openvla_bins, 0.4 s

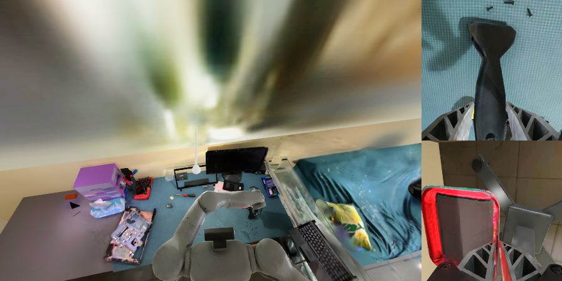R 328 770 1045, -20 45 87, 16 89 -43, 3. L 279 466 1155, 6 49 87, -96 26 -8, 31. Camera 1248, 1 -67 -74

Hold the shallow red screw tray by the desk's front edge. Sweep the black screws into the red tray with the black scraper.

125 118 134 128 128 128 0 128 130 131 129 128 129 0
